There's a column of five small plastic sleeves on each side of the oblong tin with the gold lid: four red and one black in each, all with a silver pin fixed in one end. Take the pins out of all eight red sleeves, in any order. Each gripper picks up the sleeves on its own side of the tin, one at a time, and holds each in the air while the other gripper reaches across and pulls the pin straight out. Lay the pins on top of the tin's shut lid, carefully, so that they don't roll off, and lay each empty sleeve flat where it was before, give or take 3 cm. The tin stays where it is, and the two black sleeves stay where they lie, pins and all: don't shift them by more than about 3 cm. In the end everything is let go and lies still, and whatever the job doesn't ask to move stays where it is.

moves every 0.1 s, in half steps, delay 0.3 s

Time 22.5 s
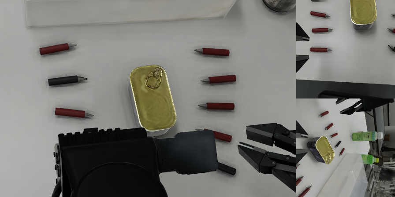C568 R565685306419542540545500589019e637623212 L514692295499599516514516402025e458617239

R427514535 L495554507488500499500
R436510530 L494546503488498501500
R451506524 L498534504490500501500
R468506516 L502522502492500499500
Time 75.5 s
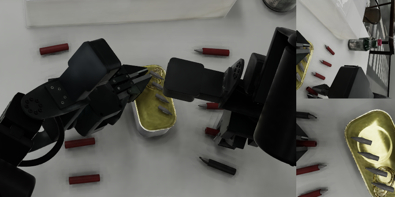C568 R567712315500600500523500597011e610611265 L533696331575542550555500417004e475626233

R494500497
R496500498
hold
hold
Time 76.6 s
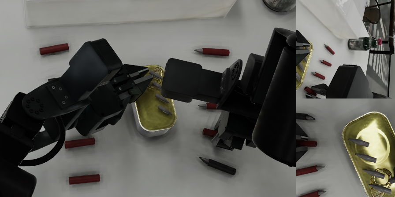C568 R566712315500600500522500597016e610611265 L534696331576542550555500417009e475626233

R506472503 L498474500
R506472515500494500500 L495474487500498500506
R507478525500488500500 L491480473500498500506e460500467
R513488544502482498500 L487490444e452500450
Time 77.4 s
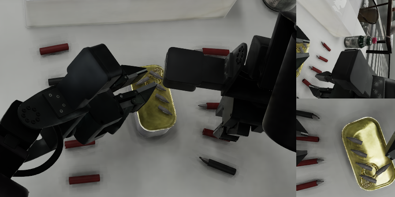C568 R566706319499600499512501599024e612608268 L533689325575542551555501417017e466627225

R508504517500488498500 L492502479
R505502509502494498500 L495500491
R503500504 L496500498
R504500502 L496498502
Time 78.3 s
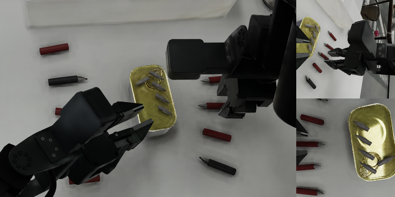C568 R567707327500600500496500600024e609605272 L531689314576542550555500416018e460626215

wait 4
R500512500
R502524500
R497526496
R495522493
R495514493
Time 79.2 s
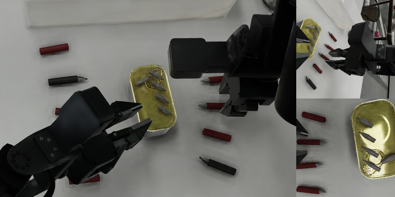C568 R568709328500600501497499600024e608605272 L531689314575543550555500417018e460626215

R495508493
R495504495498500500476
R494502497498500500476
R494500497500498502487
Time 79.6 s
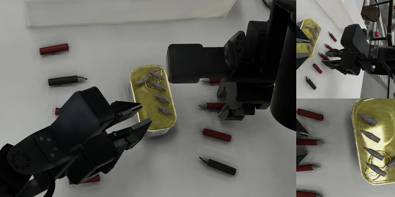C568 R568712328500600501497499600024e605606271 L531689314575543550555500417018e460626215

R495500495500498502490
R498502498498500500490
R500502498498502500490
hold
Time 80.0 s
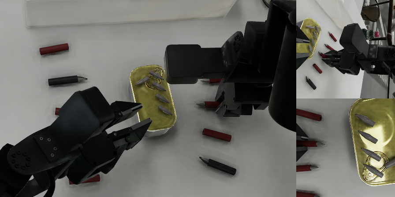C568 R567712328500600500496500600011e605606271 L531689314575542550555500417018e460626215

hold
hold
hold
R500488500
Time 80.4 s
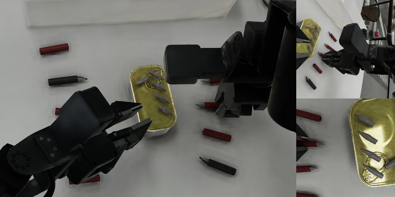C568 R567712327500600500496500600011e604606271 L531689314575542550555500417018e460626215

R500476500
R498460504503488508490 L512498503
R493450505504474519490 L523494507
R484434500503464527490 L547488514
R466422496502456531490 L563484516
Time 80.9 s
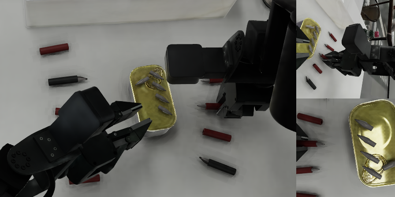C568 R567710326499600499495501600011e608605271 L531689314575543550555500417018e460626215

R458438497504456533490 L565482516
R460460499504458531490 L557484515
R476482499503468523490 L539490509
R488490503502478516490 L528492505
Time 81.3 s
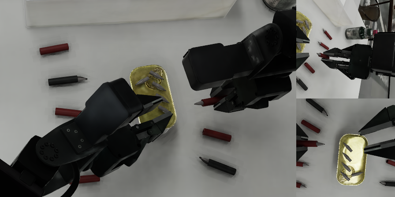C568 R561697325479598497468496595011e622601272 L539688316575543550556500417018e464628217

R498496504501490508490 L514498502
R499498506 L508498501
R497496506
R498496504
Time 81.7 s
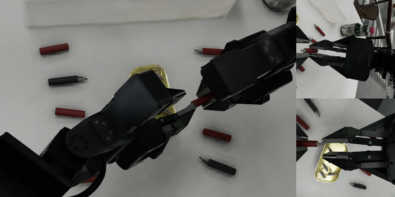C568 R556694323465593492450488586011e625599272 L546686318575543550556500417018e467629219

R496496503
R496496503
R498498504
hold
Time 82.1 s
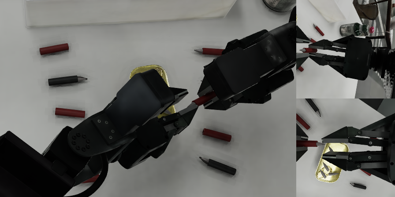C568 R556694324464593492450488585011e625599272 L546686318575542550556500417018e467629220

hold
hold
hold
L508502503
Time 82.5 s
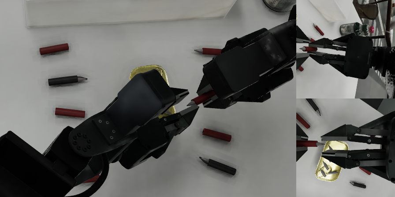C568 R555693324464593492450487585011e625599272 L546686318575543550555500417018e468629220

L513506506
L515504508
L513504508
L509502507500500498496
L504500502
L500500500500500500484
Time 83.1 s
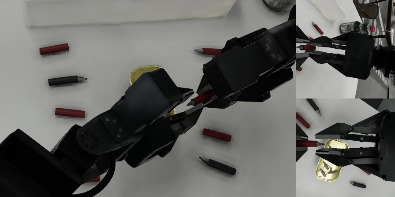C568 R555693324464593492450487585011e624599272 L549687319575543550555500417018e469629221

L500498500500500500486
L500498500500500500494
hold
hold
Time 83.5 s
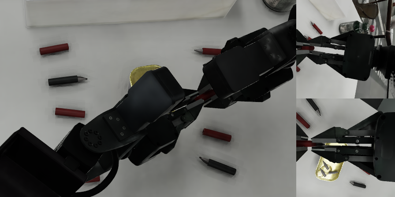C568 R555693324464593492450487585011e624599272 L550687320575542550555500417006e471629222

hold
L496496498
L493494493
L483492488
L476490483
L483492488
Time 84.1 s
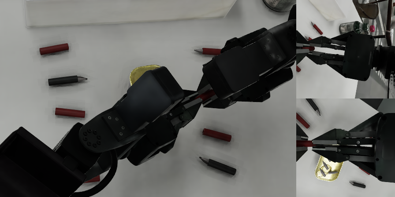C568 R555693324464593492449487585011e624599272 L549687320575543550555500417004e470629221

L490500499
L496502503
L496502503
L496502503
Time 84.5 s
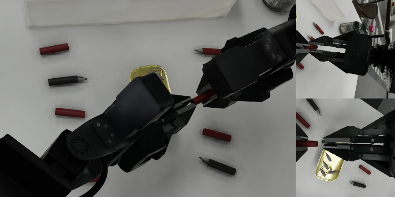C568 R555693324464593493450487585011e624599272 L546685317576542550555500416004e466628219

L496502503
L496502502
hold
hold
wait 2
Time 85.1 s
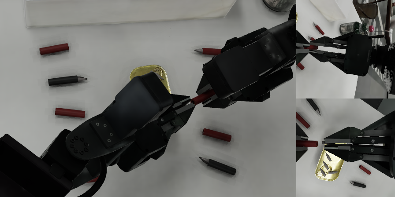C568 R555693324464593493450487585011e625599272 L546685317576542550555500417004e466628219

R512504503501508494490 L489502509
R526510505500518486490 L480502518
R539526507498526480490 L464506534
R547542508497532475490 L455512541
R536552502497534475490 L461522538
R520556498497534475490 L474526529
R509552495497532475490 L486528516
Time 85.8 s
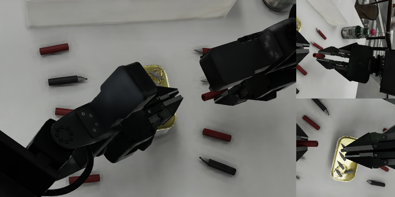C568 R562697327475597497462493592011e624600272 L541687321576542550555500417004e467628222

R503544494499530478490 L491526511
R497534494498524484490 L497522506
R497528494497518488490 L500518502
R496518498499508494490 L502512498
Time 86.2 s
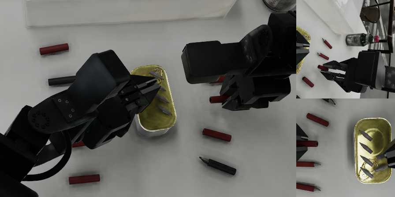C568 R568706328490600500484498599011e616603271 L535692326575542550556500417004e469627226

R495512495 L504506498
R498506498 L506502499
R498504496 L506500499
R498502498 L504498498
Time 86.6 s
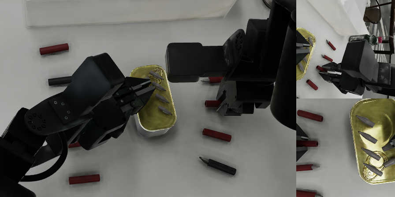C568 R568711328500600500496500600011e606606271 L534696327575542551556500417004e472627229

L504498498
L504498498
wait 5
R500500498500500500514 L500498500500500500514
R500498498500500500514 L500498500500500500509
R500496500500500500512 L498498500500500500506
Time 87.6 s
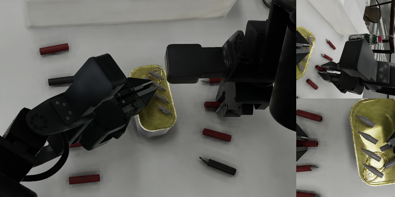C568 R568712327500600500496500600011e605606271 L535696327575542550555500417004e472627229

R504494500 L498496500
R502482500 L498484500
R502470502 L498474500
R503470523504496500500 L492472481500500500506
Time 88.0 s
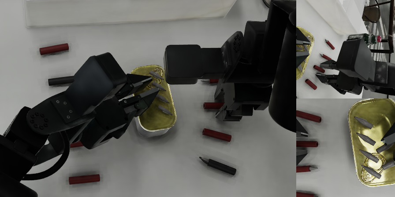C568 R567712327500600500496500600024e606606271 L535695327576542550555500417012e471627229

R507474541508492501500 L486476462500500500506
R510486552512488499500 L480490447500498500505
R513498558514486500500 L479498441
R507504541510490499500 L483504454
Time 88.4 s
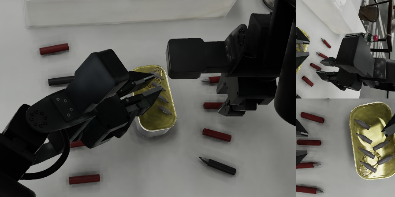C568 R567708328499600500495500600024e608605272 L535690326576542550555500416014e468627226

R503504525508492499500 L488504470
R499502512504496500500 L493498489
R502500504 L494498497
hold
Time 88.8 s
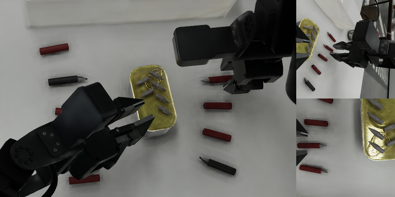C568 R569707338499600509486491599024e606603273 L532689315576542550555500416018e461627216

hold
hold
hold
hold
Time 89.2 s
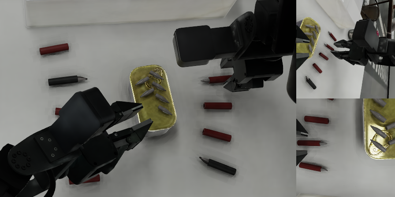C568 R569707339499599510485490598024e605603273 L531689314576542550555500417018e460626215

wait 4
R500512500
R500526500
R498526496
R499522494
R500514498500498500495
R500508498500498500495
R500504498500500500477
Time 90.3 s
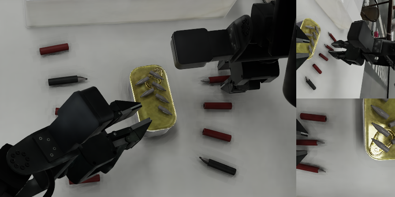C568 R569711339498599510485490598024e601604272 L531689314576542550555500417018e460626215

R500504498500500498480
R498504496500500498490
R500504496500500500490
R500504496500500500490
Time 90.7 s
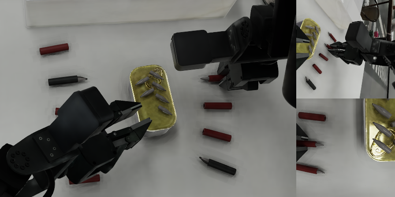C568 R569712339498599510484490598011e600605272 L531689314576542550555500417018e460626215

R502504496
R502504498
R502504498
R502504496
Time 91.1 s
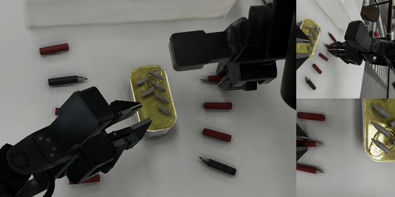C568 R569712339498599510484489598011e599605272 L531689314576542550555500417018e460626215

R502502496
R502502496
R502504496
R502504496
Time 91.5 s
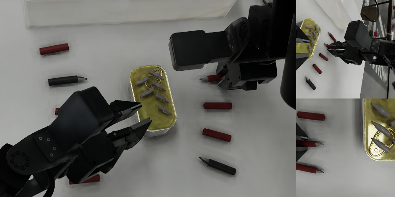C568 R569712340498599511484489598011e599605272 L531689314576542550555500417018e460626215

R502502496
R502502496
R502502496
R502502498
hold
R502490498
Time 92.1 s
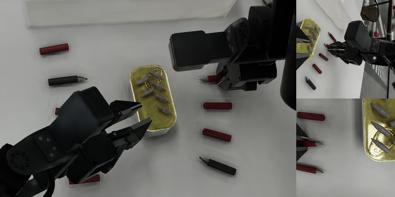C568 R569712339498599511484489598011e600605272 L531689314576542550555500417018e460626215

R502478498
R496456500499490508490 L514498504
R490438501498480516490 L525496509
R472426484495470526490 L548488518
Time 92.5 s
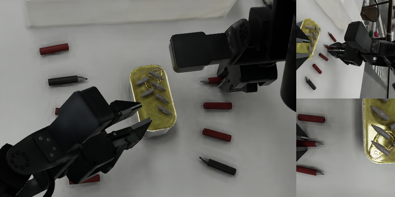C568 R569711338499600510485490598011e602604272 L531689314576542550555500417018e460626215

R450418464494464532490 L562484524
R447438459494464532490 L562482522
R456460466494466530490 L554486519
R472478479495474522490 L539492513
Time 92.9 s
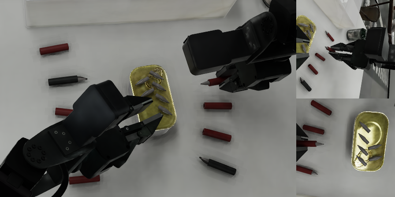C568 R564701333484599504469491595011e616601273 L536688316575543551556500417018e463627217

R485488490498482516490 L525494509
R494492499499492508490 L510500503
R499494506 L506502501
R497492508 L504504498
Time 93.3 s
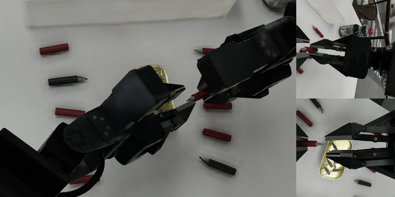C568 R556694326466594494451488586011e623599272 L545685320576542551556500417018e468628221

R495492507 L502502498
R495492505
R495492505
R495494505
R498496504
hold
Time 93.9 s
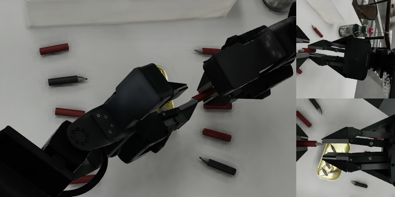C568 R556694325464593492449488585011e623599272 L546685320575542551556500417018e468629221

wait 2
L508506503
L515510506
L517508508
L515504510
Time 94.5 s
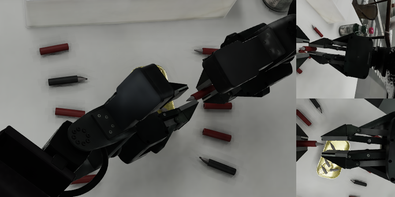C568 R555693326464593493449487585011e623599273 L546686320575542550555500417018e469629221

L509502507500500500495
L506500503500500500495
L500500500500500500483
L500500500500500500486
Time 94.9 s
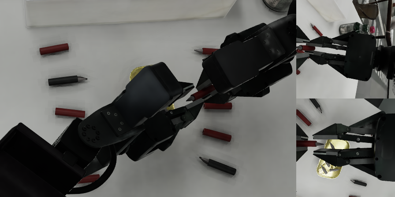C568 R555693326464593493449487585011e623599273 L549687322575542550555500417018e471629223

L500500500500500500494
hold
hold
hold
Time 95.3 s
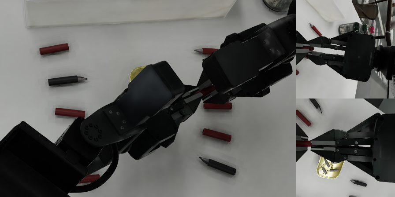C568 R555693326464593492449487585011e623599273 L550687322575542550555500417003e471629223

L496498498
L491496493
L481492488
L474490483
L483494488
L493498495
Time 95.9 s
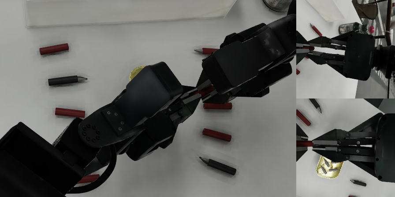C568 R555693326464593493449487585011e623599273 L548687321575542550555501417003e470629223

hold
hold
hold
hold
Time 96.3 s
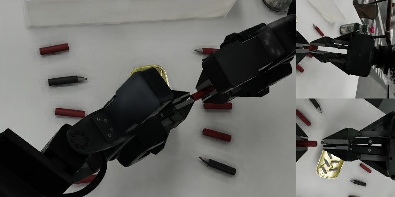C568 R555693326464593493449487585011e623599273 L546686319575542550555501416003e467628220

R513504512503508494490 L487500505
R523508523503514488490 L477502507
R538520537504520482490 L464510512
R549532548507526479490 L456518517
R541544541507528477490 L462526514
R531554528505528476490 L472530511
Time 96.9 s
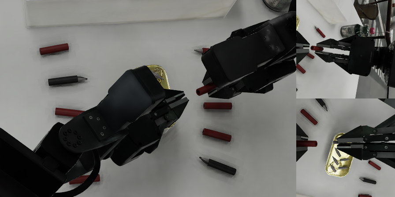C568 R558694328468595496454488588011e623599273 L544686319576542550555500416003e467628220

R515554512505524478490 L487528506
R508550503505524478490 L493524505
R500540498502518484490 L500518502
R495532493501512488490 L502516500
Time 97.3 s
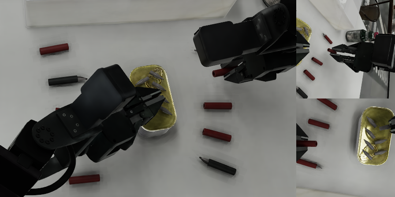C568 R568702338484599506471489595011e615601273 L537691321575542550555500417003e467628222

R498522496501508494490 L502510500
R497516494 L502506500
R499510494
R497504496 L504500500
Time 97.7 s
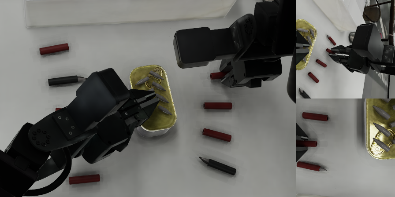C568 R569710340498599511484489598011e603604272 L536695322575542550556500417003e469628224

R495502495
R497502496
R497502496
R497502496
